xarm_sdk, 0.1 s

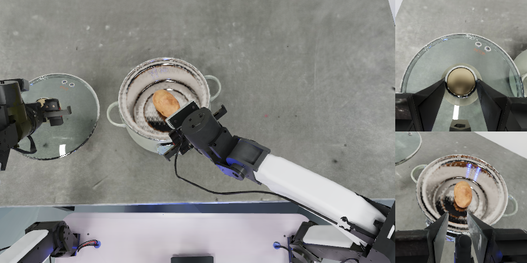R 270 5 188, 58 47 -67, 65 -76 3, 29. L 302 330 192, 60 8 -80, 13 -99 0, 45. Camera -12 -36 913, 34 0 -94, 1 -100 0
right.set_servo_cartesian([270.3, 5.5, 187.6, 177.7, -47.9, 42.0])
right.set_gripper_position(283)
left.set_servo_cartesian([302.0, 330.5, 192.4, -179.7, -37.0, 7.1])
left.set_gripper_position(435)

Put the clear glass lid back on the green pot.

right.set_servo_cartesian([260.6, 3.1, 188.6, 177.2, -49.9, 40.7])
right.set_gripper_position(274)
left.set_servo_cartesian([311.6, 308.4, 216.6, -180.2, -39.2, 4.3])
left.set_gripper_position(0)
